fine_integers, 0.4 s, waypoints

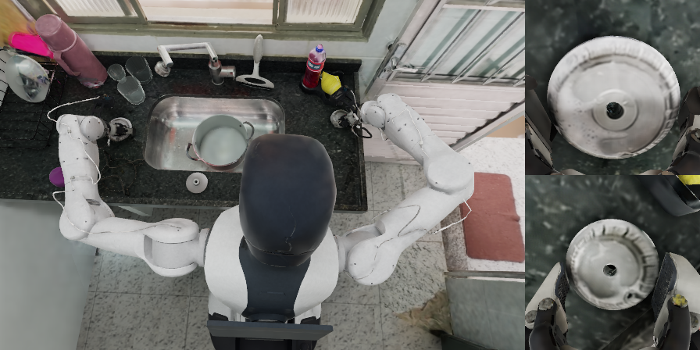R 542 -276 20, 34 33 -88, 70 -71 0, 78. L 458 611 13, 43 -4 -90, -8 -100 0, 111. Camera -34 24 1074, 29 1 -96, 4 -100 0
54248,-27588,1960,-26624,-10989,-6762,7804,45829,61096,1331,30388,-1239,6950,11091

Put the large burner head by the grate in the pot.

54252,-27582,1960,-26623,-10990,-6760,3642,46117,55074,4133,29848,-4879,6764,6997
